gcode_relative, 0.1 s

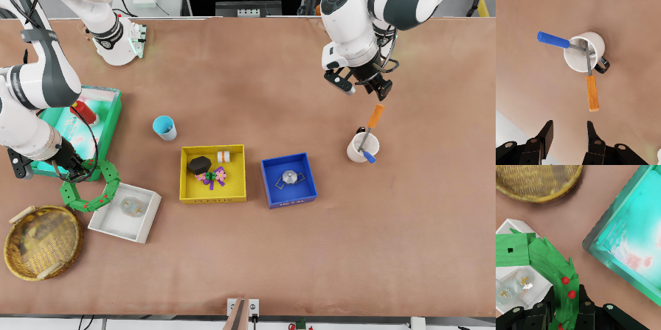R 583 -469 211, 1 -2 -100, -86 -51 0, 29. L 383 391 290, 11 53 -84, -78 -48 -40, 41. Camera 860 33 1039, -32 -1 -95, 0 100 -1

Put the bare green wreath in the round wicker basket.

T1 G91 G1 X8.7 Y-9.9 Z-3.2 A0.0 B0.0 C-2.8 S0.1
T2 G91 G1 X0.0 Y0.0 Z0.0 A0.0 B0.0 C0.0 S42.0
